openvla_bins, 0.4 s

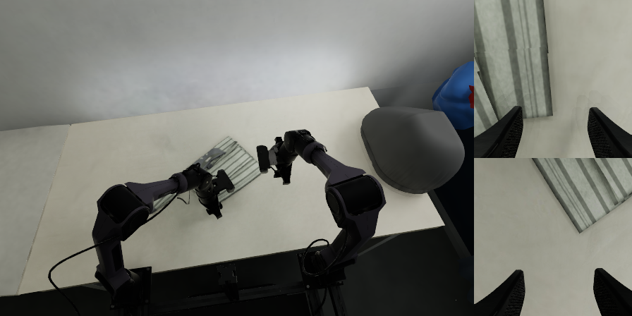R 137 33 955, -16 37 91, -11 -93 36, 55. L -89 171 986, 12 51 85, 50 71 -50, 54. Camera 968, -2 -51 -86

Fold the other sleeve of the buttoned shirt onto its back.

110 144 168 102 106 81 139 128 128 128 128 128 128 138
